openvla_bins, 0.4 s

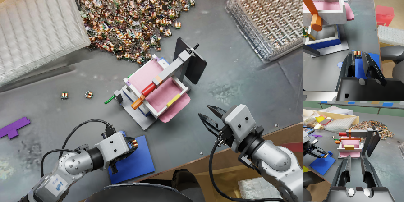R 125 27 555, -62 -53 58, 73 -65 19, 22. L -49 113 644, 73 -19 66, 44 87 -24, 18. Camera 718, 0 -28 -96

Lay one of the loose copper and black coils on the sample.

128 128 128 128 128 128 70 103 71 91 129 128 141 0
